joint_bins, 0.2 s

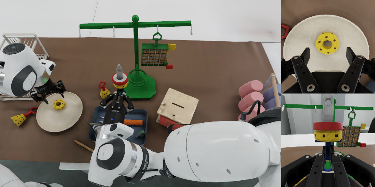R joints 60 15 17 -122 -98 91 135, 383 93 234, 99 -10 1, -10 -99 0, 12. L joints -37 -17 36 -148 14 134 -37, 424 436 69, 0 0 -100, 49 -87 0, 74. Camera -14 -2 856, 52 2 -85, 3 -100 0

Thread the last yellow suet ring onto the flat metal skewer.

128 128 128 128 128 128 128 0 128 131 129 127 127 132 129 218
